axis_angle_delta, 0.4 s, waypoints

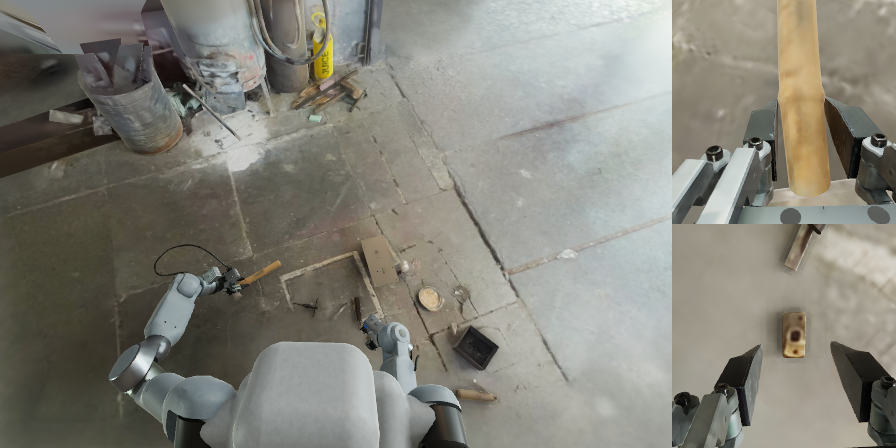R 244 -165 54, 12 13 -98, 69 -72 -1, 48. L 459 365 69, 32 -46 -83, -83 -56 0, 30. Camera 51 -34 1462, 44 2 -90, 2 -100 -1

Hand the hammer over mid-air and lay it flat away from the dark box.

right position: 0.0 0.0 -0.1; rotation: -0.48 0.24 -0.84 0.1; gripper: 4.6
left position: -0.1 0.2 -0.2; rotation: 0.61 0.79 0.03 0.2; gripper: 1.3
